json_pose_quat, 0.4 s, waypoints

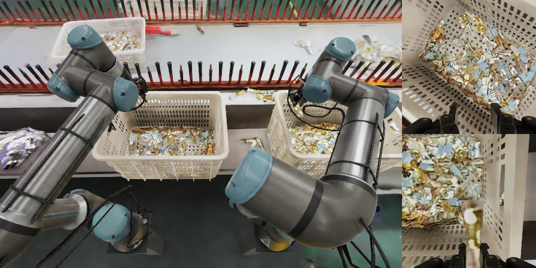R 446 -412 313, 21 -2 -98, 3 100 -1, 19. L 403 238 371, 14 -21 -97, -53 81 -25, 45. Camera -152 -1 977, 56 0 -83, -1 -100 0
{"right": {"position": [0.446, -0.412, 0.313], "rotation": [0.105, 0.015, 0.994, -0.006], "gripper": 0.019}, "left": {"position": [0.403, 0.238, 0.371], "rotation": [0.039, -0.286, 0.950, -0.120], "gripper": 0.045}}

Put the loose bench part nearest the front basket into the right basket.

{"right": {"position": [0.447, -0.527, 0.177], "rotation": [0.079, -0.064, 0.995, 0.018], "gripper": 0.000}, "left": {"rotation": [0.040, -0.285, 0.950, -0.121]}}
